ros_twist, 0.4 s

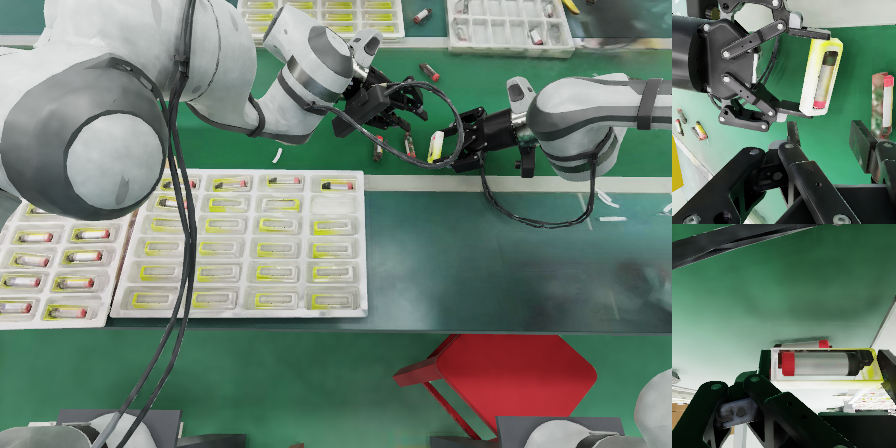R 599 -211 33, 17 74 -65, -98 22 0, 76. L 628 -152 90, -2 -77 -63, 3 63 -77, 42. Camera 71 1 714, 45 1 -89, 2 -100 0

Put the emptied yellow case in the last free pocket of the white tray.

right_twist: {linear: {x: 0.031, y: -0.012, z: -0.007}, angular: {x: 0.34, y: -0.04, z: 0.25}}
right_gripper: {position: 0.036}
left_twist: {linear: {x: 0.000, y: -0.024, z: -0.017}, angular: {x: -0.03, y: 0.03, z: 0.07}}
left_gripper: {position: 0.041}
